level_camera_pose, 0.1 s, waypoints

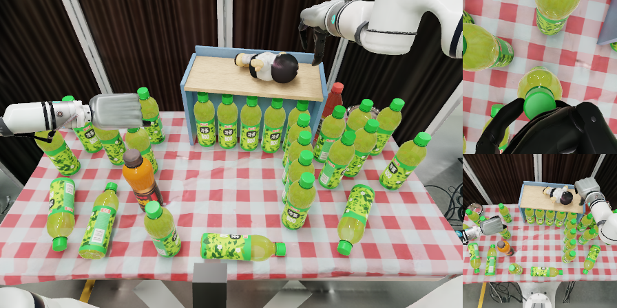R 187 344 599, -32 94 5, -20 -12 97, 54, tips -38 90 119, -53 133 135, -44 85 76, -55 85 59, -71 83 44. L -260 507 526, -4 98 22, 99 0 16, 30, tips 28 97 112, 49 122 134, 51 84 90, 60 82 69, 72 87 49. Camera 704, 0 76 65, 100 0 0
R547586400468594505480488597054t500500500i500500500m500500500r500500500l500500500 L435627382496598522599500516030t500500500i500500500m500500500r500500500l500500500

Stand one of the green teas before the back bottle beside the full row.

R552588395474597505461485591052 L435627382496597522599500517000
